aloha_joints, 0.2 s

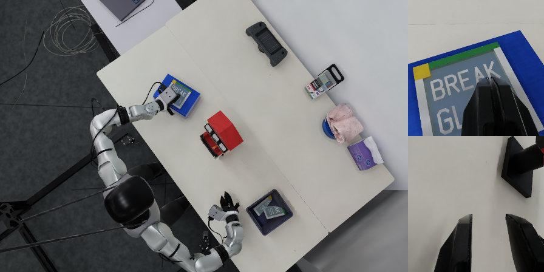R joints -30 -71 30 26 13 -56 50, 275 -178 93, 29 77 -58, 73 22 65, 24. L joints -35 77 -36 -1 -87 20 20, 371 271 97, 84 0 -55, 0 -100 0, 0. Camera 229 -99 1504, 9 12 -99, 80 -60 0
[-0.619, 1.350, -0.630, -0.014, -1.526, 0.344, 0.349, 0.00, -0.517, -1.235, 0.531, 0.445, 0.227, -0.975, 0.874, 0.30]

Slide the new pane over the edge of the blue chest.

[-0.641, 1.416, -0.631, 0.054, -1.564, 0.435, 0.247, 0.00, -0.517, -1.235, 0.531, 0.445, 0.227, -0.975, 0.874, 0.30]
